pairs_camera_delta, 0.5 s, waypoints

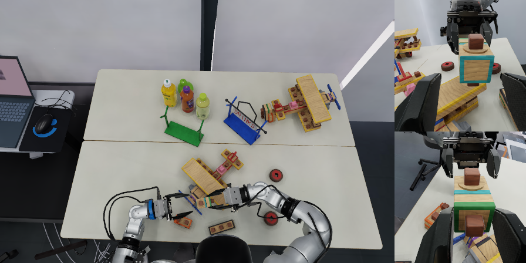R 44 234 869, -95 25 20, -19 -94 28, 31. L -28 242 870, 98 -19 0, 18 94 -29, 49. Camera 1048, -2 -44 -90

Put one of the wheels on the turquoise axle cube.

R: position x=-1 y=-5 z=-5 rotation rx=-0.2 ry=-0.7 rz=+1.1 grip=-14 | L: position x=+3 y=+1 z=-1 rotation rx=-0.1 ry=+0.5 rz=+0.1 grip=+1
